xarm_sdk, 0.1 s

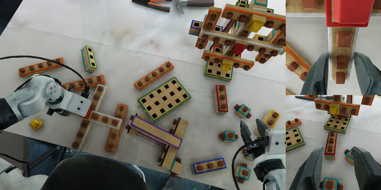R 296 -278 142, 90 29 -32, 30 -95 -1, 39. L 240 240 57, 2 -6 -100, -100 9 -2, 31. Camera 90 -33 687, 37 9 -92, 24 -97 0
right.set_servo_cartesian([295.7, -278.0, 142.0, -178.4, -71.5, 16.2])
right.set_gripper_position(404)
left.set_servo_cartesian([240.2, 240.2, 57.0, -178.6, -3.2, -95.4])
left.set_gripper_position(320)

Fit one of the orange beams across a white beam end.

right.set_servo_cartesian([295.7, -278.0, 142.0, -178.6, -71.5, 16.3])
left.set_servo_cartesian([268.9, 238.6, 75.1, -173.4, -6.3, -105.3])
left.set_gripper_position(0)
